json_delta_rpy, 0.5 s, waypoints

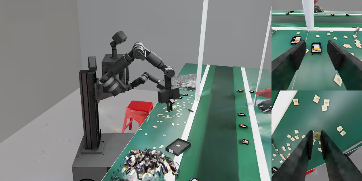R 489 -302 86, 11 1 -99, -89 -45 -10, 14. L 596 144 63, 85 -31 -42, -34 -94 1, 42. Base. Head -21 47. Camera 228 -1918 824, 1 94 -34, 100 -1 0

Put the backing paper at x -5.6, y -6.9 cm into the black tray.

{"right": {"position": {"x": 40.2, "y": -225.7, "z": 0.5}, "rotation": {"roll": -2.1, "pitch": -2.7, "yaw": 1.4}, "grip": 0.00}, "left": {"position": {"x": 0.0, "y": 0.0, "z": 0.1}, "grip": 0.47}, "head": {"pan": 0.1, "tilt": -0.1}}
